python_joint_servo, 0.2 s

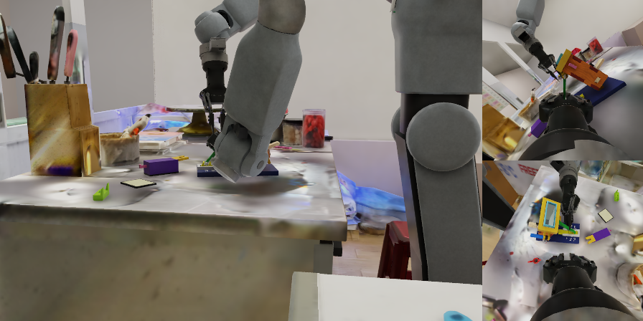R joints -143 -69 74 72 50 -3 -55, 531 -101 95, -10 27 -96, 94 34 0, 19. L joints 171 55 -65 -76 -23 -47 -37, 503 3 64, 35 -93 -13, -74 -19 -64, 8. Camera 256 1110 236, 17 -97 -18, -99 -17 0
right.servo_j([-2.495, -1.206, 1.291, 1.249, 0.876, -0.054, -0.953])
right.gripper.move(0.019)
left.servo_j([2.987, 0.967, -1.133, -1.331, -0.395, -0.813, -0.640])
left.gripper.move(0.008)

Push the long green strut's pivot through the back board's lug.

right.gripper.move(0.020)
left.servo_j([2.994, 0.967, -1.141, -1.323, -0.395, -0.813, -0.634])
left.gripper.move(0.000)
